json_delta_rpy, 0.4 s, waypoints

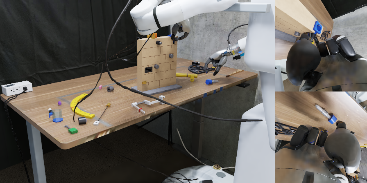R 357 -279 70, 3 14 -99, -98 18 -1, 48, tips -85 -135 225, -82 -192 226, -38 -138 130, -17 -140 127, 0 -149 119. L 472 -69 277, 76 -12 -64, -16 -99 0, 18, tips -52 157 217, -54 184 219, -22 149 125, -2 151 121, 15 158 110. Camera -520 1135 496, 69 -64 -32, -68 -73 0

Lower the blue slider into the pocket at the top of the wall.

{"right": {"position": {"x": 0.0, "y": -0.2, "z": -0.1}, "rotation": {"roll": 0.1, "pitch": 0.0, "yaw": 0.0}, "grip": 0.53, "thumb": {"thumb_x": 0.1, "thumb_y": -0.1, "thumb_z": 0.0}, "index": {"index_x": 0.1, "index_y": 0.3, "index_z": 0.0}}, "left": {"position": {"x": -0.8, "y": 0.7, "z": -14.2}, "rotation": {"roll": 0.2, "pitch": 0.3, "yaw": 0.0}, "grip": 0.00, "thumb": {"thumb_x": -0.4, "thumb_y": -0.7, "thumb_z": 0.3}, "little": {"little_x": 0.0, "little_y": 0.1, "little_z": -0.1}}}
